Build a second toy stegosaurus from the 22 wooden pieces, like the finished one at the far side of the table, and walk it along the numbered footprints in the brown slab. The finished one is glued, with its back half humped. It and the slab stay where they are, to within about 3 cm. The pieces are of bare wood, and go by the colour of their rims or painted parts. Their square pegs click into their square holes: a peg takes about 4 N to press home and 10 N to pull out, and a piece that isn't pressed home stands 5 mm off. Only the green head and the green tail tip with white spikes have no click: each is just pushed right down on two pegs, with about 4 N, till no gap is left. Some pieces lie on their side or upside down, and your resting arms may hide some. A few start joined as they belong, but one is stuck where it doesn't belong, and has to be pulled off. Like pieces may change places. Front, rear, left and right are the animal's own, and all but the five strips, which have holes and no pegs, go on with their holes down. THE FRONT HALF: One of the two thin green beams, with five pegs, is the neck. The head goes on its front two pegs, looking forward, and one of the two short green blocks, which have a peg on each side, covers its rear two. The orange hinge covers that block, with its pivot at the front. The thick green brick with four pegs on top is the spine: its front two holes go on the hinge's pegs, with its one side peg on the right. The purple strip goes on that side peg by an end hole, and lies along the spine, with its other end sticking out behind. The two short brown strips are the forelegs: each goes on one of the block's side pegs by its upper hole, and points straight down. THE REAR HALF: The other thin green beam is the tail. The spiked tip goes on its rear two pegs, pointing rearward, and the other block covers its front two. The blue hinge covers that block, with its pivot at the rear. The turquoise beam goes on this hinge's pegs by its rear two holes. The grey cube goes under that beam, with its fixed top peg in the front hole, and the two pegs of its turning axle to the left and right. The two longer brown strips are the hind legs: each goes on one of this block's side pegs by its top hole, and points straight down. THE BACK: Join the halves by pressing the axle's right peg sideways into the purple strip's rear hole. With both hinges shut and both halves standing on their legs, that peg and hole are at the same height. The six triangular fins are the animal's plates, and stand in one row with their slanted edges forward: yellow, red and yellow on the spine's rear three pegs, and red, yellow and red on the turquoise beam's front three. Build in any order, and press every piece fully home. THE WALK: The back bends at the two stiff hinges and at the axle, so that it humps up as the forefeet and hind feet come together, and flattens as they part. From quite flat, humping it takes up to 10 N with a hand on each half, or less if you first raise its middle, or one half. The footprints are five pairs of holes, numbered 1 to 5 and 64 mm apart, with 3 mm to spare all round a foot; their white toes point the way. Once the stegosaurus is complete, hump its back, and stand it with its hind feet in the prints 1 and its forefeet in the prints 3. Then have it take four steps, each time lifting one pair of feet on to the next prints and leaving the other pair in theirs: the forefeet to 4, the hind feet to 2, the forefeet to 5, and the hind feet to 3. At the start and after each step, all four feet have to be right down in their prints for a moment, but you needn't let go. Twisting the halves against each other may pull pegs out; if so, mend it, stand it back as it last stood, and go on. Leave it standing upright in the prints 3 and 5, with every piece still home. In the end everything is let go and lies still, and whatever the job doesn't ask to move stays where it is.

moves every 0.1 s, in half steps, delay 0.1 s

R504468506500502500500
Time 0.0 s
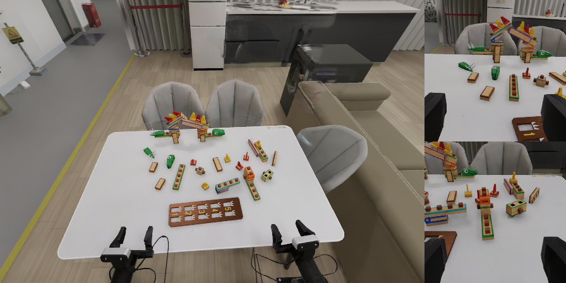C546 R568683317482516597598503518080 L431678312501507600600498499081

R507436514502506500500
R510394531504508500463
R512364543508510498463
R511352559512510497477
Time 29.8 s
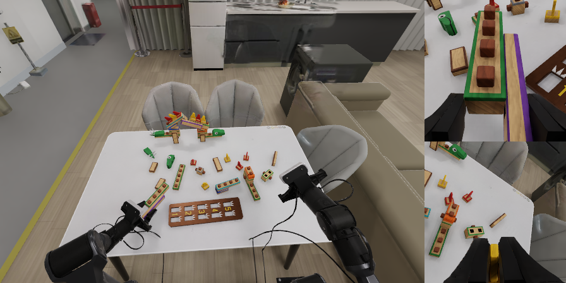C546 R567638343493550587584456532005 L427708344539548579585514449047

R540510506483528519496 L508566460483492479490
R536512504483526521496 L514564467487496485490
R536514504483528521496 L517562471490500492490
R534522500483528521496 L519556475494504494490
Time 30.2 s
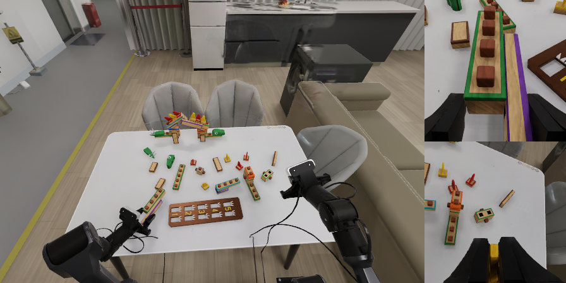C546 R571642343496561580594475523005 L425716341537550579590504456047

R530528498483528521496 L521550477496506496490
R530540496483526521496 L521542479496506496490
R528554495481526521496 L523538479496508496490
R524570495483522515496 L527530479496508496490
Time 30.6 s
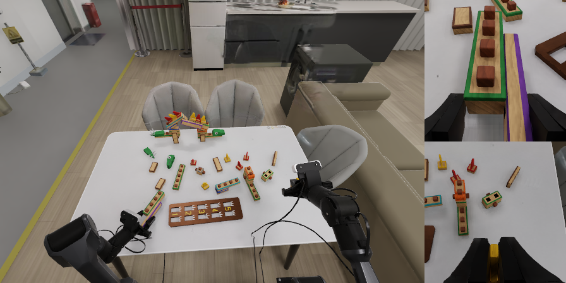C546 R573649341497569573599494511005 L423721341535550579590504458047

R520572497486518507496 L529522477496510496490
R520560499492512502496 L531514480496510496490
R520544503498508498496 L533514478496512494490
R518534505502506494496 L533514478496512494490
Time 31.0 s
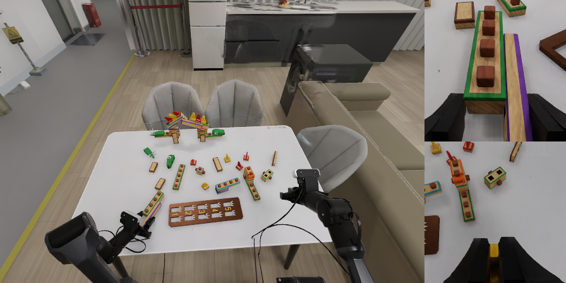C546 R574661339496575566600503502005 L423722341534550580591504458047

R516528505502504492496 L533512478496512494490
R516520505504502490496 L527510479496510496490
R514512503505500488496 L521508485498508498490
R514510503505498488496 L512506491
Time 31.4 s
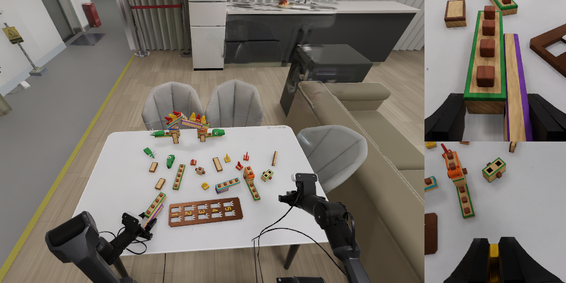C546 R574666339496576565600505500005 L426723339538550578590502456047

R514508503507498488496 L506506492
R514508503507498488496 L504506494
R516506503507498486496 L502506496
R516500503507498488496 L500506496
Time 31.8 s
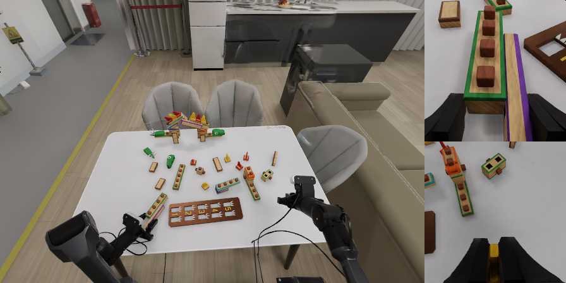C546 R574669339496576565600505499005 L427723339539549578589502455047

R514494503507498488496 L500504496
R514490503507498486496 L500504498
R514490503507498486496 L500504498
R514490503505498486496 L500504498
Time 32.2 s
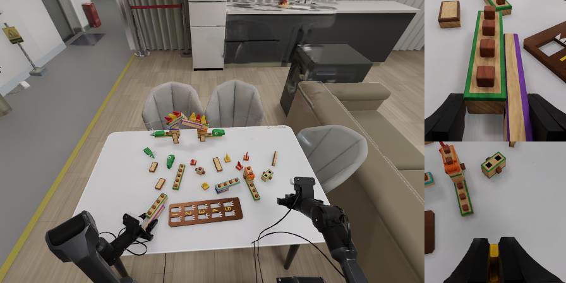C546 R574670338496576565600506499005 L427723339539549578589502455047

R514490505505496486496 L500504498
R512490503504496490496 L500504498
R508492502504498494496 L500504498
R506494502 L498504498
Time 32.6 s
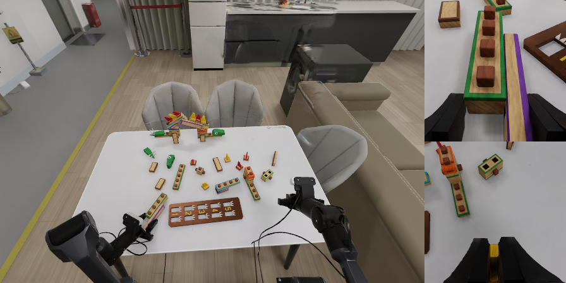C546 R575669339499575566600501500005 L427723339539549578589502455047

R504496502 L498504498
L500504498
L500504498
L500504498
